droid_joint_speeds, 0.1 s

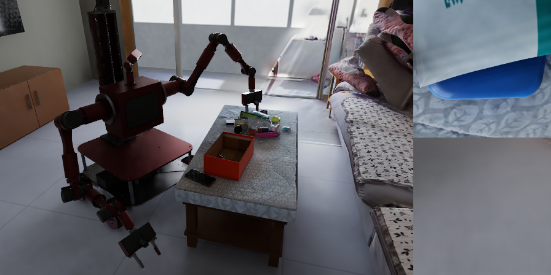R joints 112 -78 -86 -78 17 53 -8, 636 -415 -272, 74 1 -67, 0 -100 -1, 92. L joints -78 54 151 -100 -1 -42 -99, 388 755 37, 11 -3 -99, -22 -97 1, 91. Torso joints 0. Base. Head 40 42. Camera 1493 -988 877, -59 67 -46, 75 66 0

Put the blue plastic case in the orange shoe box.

[0.00, 0.00, 0.00, 0.00, 0.00, 0.00, 0.00, 0.00, 0.02, -0.03, -0.01, -0.01, 0.00, 0.04, 0.00, 0.00, 0.000, 0.000, 0.000, 0.00, 0.00, 0.00]
